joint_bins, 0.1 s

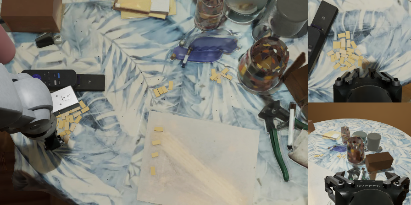R joints -121 72 70 136 20 -31 -37, 306 -330 186, 80 23 -56, 28 -96 1, 102. L joints 135 65 -37 -108 -99 19 2, 346 265 12, -1 0 -100, -89 -46 1, 25. Camera 136 31 1041, 29 0 -96, 1 -100 0

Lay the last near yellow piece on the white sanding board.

128 128 128 128 128 128 128 255 129 128 128 128 128 127 126 0
